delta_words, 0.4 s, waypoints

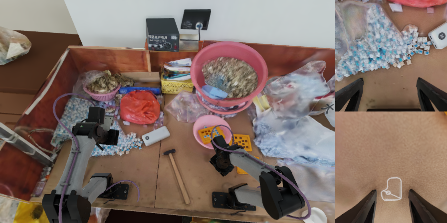R 291 966 293, 6 100 6, 61 0 -79, 44. L -259 807 380, 3 94 33, 100 0 -8, 71. Camera 981, 2 83 55, 100 -2 0

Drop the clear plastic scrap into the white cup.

R down 1 away 1 tipaway 0 close 5 L tipaway 0 close 1
